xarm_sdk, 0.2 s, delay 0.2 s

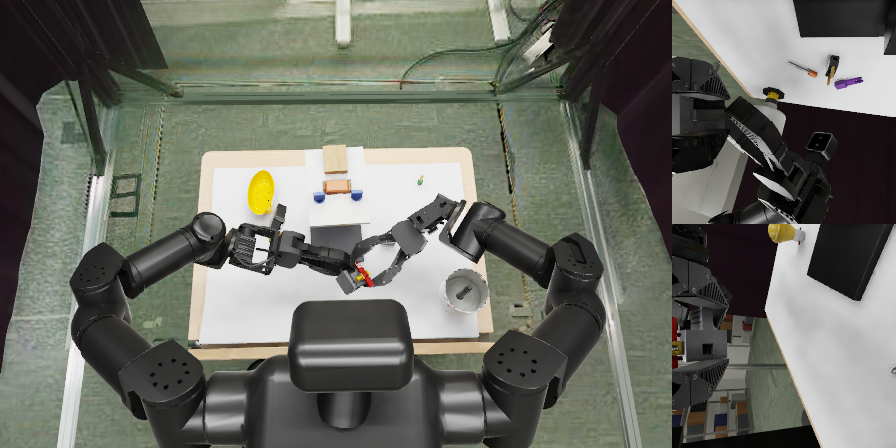R 297 -54 157, -46 79 -40, -85 -53 -7, 59. L 308 -25 174, -21 -92 -33, 15 -37 92, 33. Camera 3 16 1334, 34 -1 -94, -2 -100 1
right.set_servo_cartesian([297.1, -54.3, 156.8, -170.0, 66.1, -48.9])
right.set_gripper_position(462)
left.set_servo_cartesian([307.9, -25.4, 174.3, 109.9, 12.4, -8.6])
left.set_gripper_position(264)

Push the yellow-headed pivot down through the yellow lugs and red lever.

right.set_gripper_position(356)
left.set_servo_cartesian([307.7, -25.6, 174.0, 109.9, 12.4, -8.6])
left.set_gripper_position(0)
